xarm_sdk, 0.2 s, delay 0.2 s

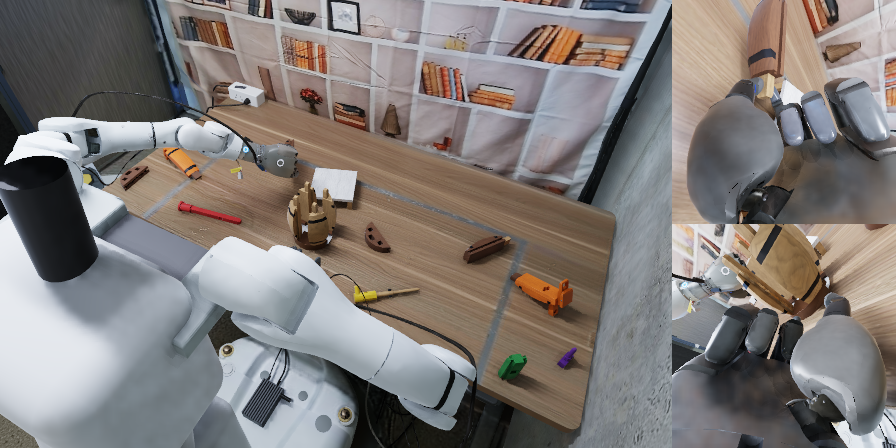R 392 -34 47, 100 -5 -8, -5 -100 5, 46, tips -65 -136 233, -63 -194 232, -28 -136 138, -7 -141 132, 7 -152 120. L 638 182 84, 76 31 -57, 41 -91 6, 8, tips -58 158 216, -60 178 218, -32 148 126, -15 158 120, 5 162 111. Camera -231 -439 965, 60 31 -73, 46 -89 0
right.set_servo_cartesian([391.6, -33.8, 47.1, 147.6, -84.3, 29.6])
right.set_gripper_position(412)
right.move_thumb(-65.2, -135.9, 232.9)
right.move_index(-62.7, -193.7, 232.2)
right.move_middle(-28.2, -136.2, 137.6)
right.move_ring(-6.8, -141.0, 132.5)
right.move_little(6.9, -152.1, 120.4)
left.set_servo_cartesian([637.6, 181.8, 83.9, 174.2, -54.8, 29.2])
left.set_gripper_position(71)
left.move_thumb(-58.0, 158.3, 215.8)
left.move_index(-60.5, 177.7, 217.8)
left.move_middle(-31.8, 148.5, 125.6)
left.move_ring(-15.2, 157.6, 120.2)
left.move_little(4.6, 161.8, 111.0)

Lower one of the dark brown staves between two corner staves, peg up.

right.set_servo_cartesian([393.9, -42.7, 60.9, 138.9, -76.1, 41.3])
right.set_gripper_position(442)
right.move_index(-62.7, -193.6, 232.2)
left.set_servo_cartesian([620.0, 162.6, 144.5, 166.7, -46.4, 41.2])
left.set_gripper_position(0)
left.move_thumb(-58.3, 157.9, 215.9)
left.move_index(-60.1, 176.9, 217.5)
left.move_middle(-31.8, 148.4, 125.6)
